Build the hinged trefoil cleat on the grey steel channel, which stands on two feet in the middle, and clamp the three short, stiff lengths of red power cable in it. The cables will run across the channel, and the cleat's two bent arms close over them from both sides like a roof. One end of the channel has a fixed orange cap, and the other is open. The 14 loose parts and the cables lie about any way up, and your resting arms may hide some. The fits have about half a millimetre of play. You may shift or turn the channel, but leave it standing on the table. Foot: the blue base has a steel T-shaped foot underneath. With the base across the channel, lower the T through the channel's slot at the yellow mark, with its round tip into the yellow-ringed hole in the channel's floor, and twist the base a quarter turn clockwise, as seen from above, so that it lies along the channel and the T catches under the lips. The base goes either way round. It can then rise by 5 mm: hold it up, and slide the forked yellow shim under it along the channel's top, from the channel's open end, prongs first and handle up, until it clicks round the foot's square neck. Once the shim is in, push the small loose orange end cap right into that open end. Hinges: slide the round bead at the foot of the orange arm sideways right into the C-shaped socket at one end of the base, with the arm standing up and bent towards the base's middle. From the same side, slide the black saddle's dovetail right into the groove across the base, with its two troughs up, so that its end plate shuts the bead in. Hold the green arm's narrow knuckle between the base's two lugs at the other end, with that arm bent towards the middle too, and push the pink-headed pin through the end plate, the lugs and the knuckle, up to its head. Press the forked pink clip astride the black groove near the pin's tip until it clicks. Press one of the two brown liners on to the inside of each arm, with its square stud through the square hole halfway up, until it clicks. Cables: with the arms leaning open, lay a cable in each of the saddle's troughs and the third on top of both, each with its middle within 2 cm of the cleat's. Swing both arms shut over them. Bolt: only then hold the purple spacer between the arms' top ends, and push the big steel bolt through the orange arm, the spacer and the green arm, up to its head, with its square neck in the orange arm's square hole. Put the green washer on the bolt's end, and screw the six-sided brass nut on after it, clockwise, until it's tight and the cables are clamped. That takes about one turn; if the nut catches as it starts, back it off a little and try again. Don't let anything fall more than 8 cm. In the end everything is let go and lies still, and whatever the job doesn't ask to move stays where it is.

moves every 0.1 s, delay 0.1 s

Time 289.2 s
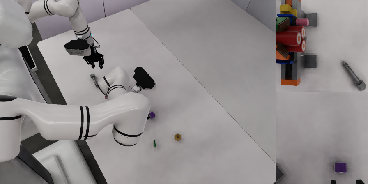C554 R509714381532592522556500417038e496614317 L454706437514599498403514520033e393639448

L491506507501482505500
L491506506501482505500
Re499505497 L490506506501483505500
Re499505497 L490505506501483504500
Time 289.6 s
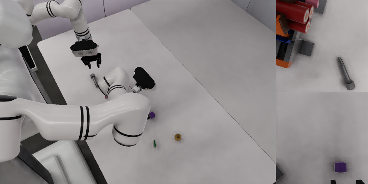C554 R509714381533592522556501417038e496615317 L449709441506600502401506489033e395641445

R499501498 L494503503501490503500
L495503503501492503500
L495503504501490502500
L495504504501490502500
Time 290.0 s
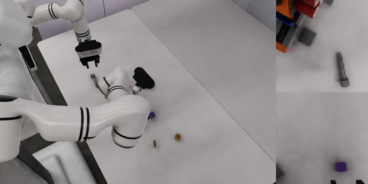C554 R509714381532592522556501417038e495615316 L446710442501600505404503473033e395641444

L495503502501493502500
L495502502501493502500
L495503503501492502500
L496503503501492502500
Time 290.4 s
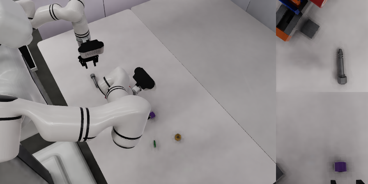C554 R509714381532592522556501417038e495616316 L444711444498600506408500462033e396642443

L498501502501495501500
hold
hold
hold
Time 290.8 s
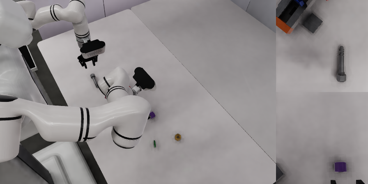C554 R509714381532592522556501417038e495616316 L444712444496600507409500458033e396642442

hold
R505507504
R510513507
R509518509
R507518509
R505514508
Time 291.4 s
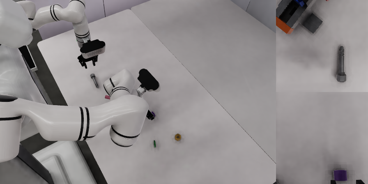C554 R514720383533592522555500417038e494618319 L444712444497600507409500458033e396642442

R502512506
R501510505
R500509504
R500508503
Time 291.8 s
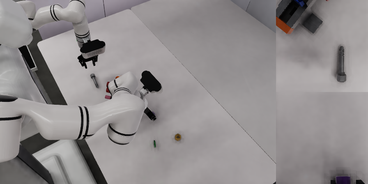C554 R516724385533592522555500417038e492621321 L444712444497600507409500458033e396642442

R499506503
R500506502499500501493
R500507502499499501493
R500505504501499500495e496508500
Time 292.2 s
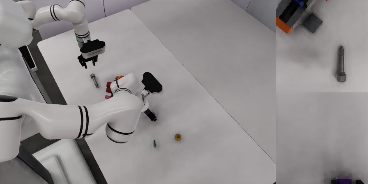C554 R517727385532592521555500417034e491622322 L444712444497600507409500458033e396642442

R499503503501500500493e496507499
R498504500500501501493
R499502500500500500484
R498501501500500500487
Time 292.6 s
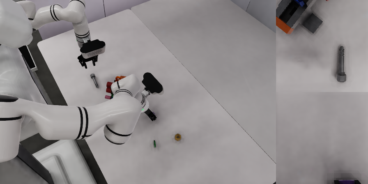C554 R517728386532592522556500417026e490624322 L444712444497600507409500458033e396642442

R498501501500500501489
R498501501500500501489
R499500501500500500489
hold
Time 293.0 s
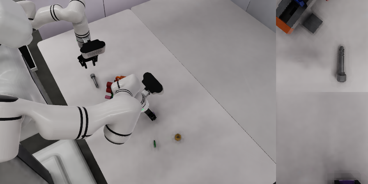C554 R517728386532592522555500417026e490624322 L444712444497600507409500458033e396642442

hold
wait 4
R500493500 L499501501497500499500
R500485500 L498502503494500497500
R500474501500498499490 L495503507490500496500
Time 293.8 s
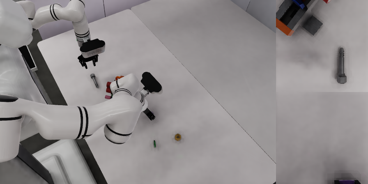C554 R515726386531592522556501417026e491623322 L444712444498600504409500458033e395642443

R499467502500496499490 L494503510487500495500
R495465504500493500490 L494503511488498495500
R492465505499491500490 L494504510489498495500
R492469505499492499490 L495503508490499495500
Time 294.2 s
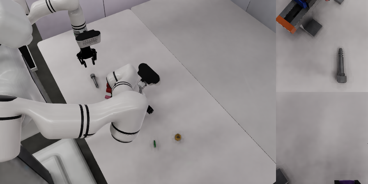C554 R511715387528593524563501422026e495616320 L443713446506599486409500459033e388641446

R491469506500491499490 L495502508491499496500
R488468506500490499490 L496502507492499497500
R489468507500490499490 L496502507493499497500
R488469507500489499490e504485497 L497501504496499498500
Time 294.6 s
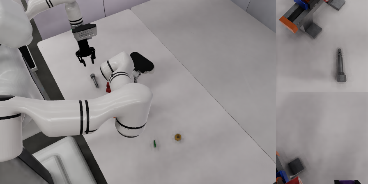C554 R505703390524593527573500432026e497608319 L442714449512596473409500459033e385640449

R486469507500489499490e504486496 L498501503
R486473506500490500490
R486472507501489500490
R485470508501488499490
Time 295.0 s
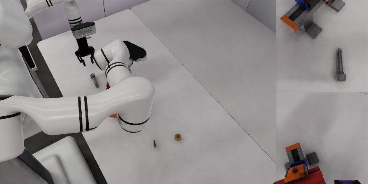C554 R496690393518593531585501447026e499601319 L441714449513595471409500458033e384640449

R487474507501489499490
R489479507501491499490
R490483505501492499490
R491485505501492499490
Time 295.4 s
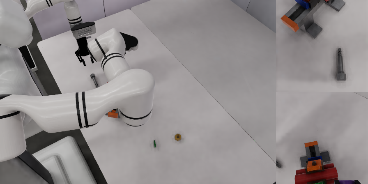C554 R491682395514593534591501459026e499596319 L441714450513595471409500458033e384639449

R494487504501494499490
R496490504501496499490
R496493503501497499490
R496494503501497499490
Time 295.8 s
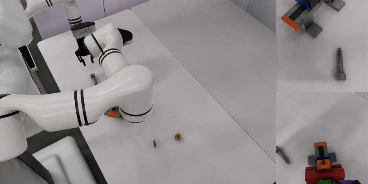C554 R487679397512593536594501467026e499594320 L441714450513595471409500458033e384639449

R496494503501496499490
R497494503500496499490
R497494503500496499490
R497495504501497499490
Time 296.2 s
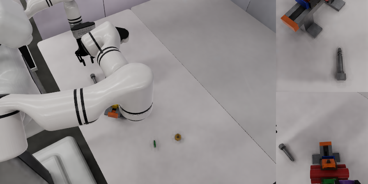C554 R484677398510593536596500473026e499593320 L441714450513595471409500458033e384639449

R499497502
R501497502
R502497502
R502498501
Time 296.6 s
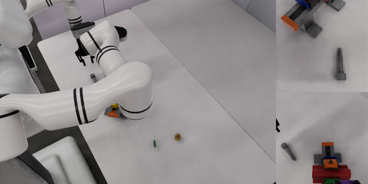C554 R484676398510592537597500475026e499593320 L441714450513595471409500458033e384640449

R502498501
R502498501
R502498501
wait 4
L502507494
L504514489
L505519485
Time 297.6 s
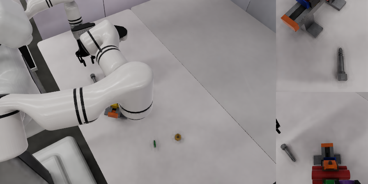C554 R484676398510592537597500474026e499592320 L442716448513595472409500458033e384640448

L505518487
L504515489
L502513492
L502511493
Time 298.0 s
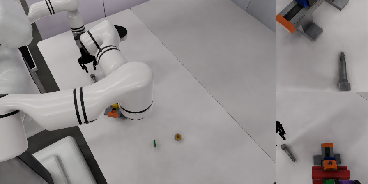C554 R484676398510592537597500474026e499592320 L443722445513595471409500458033e385643445

L501509495
L501508495
L501506496
L501506496500500501492
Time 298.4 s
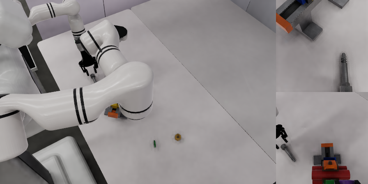C554 R484676398510592537597500474026e499592320 L444726443513595471409500458033e386644444

L501507497500500501492
L502505497500500500495
L502503497500500500493
L501502497500501500494
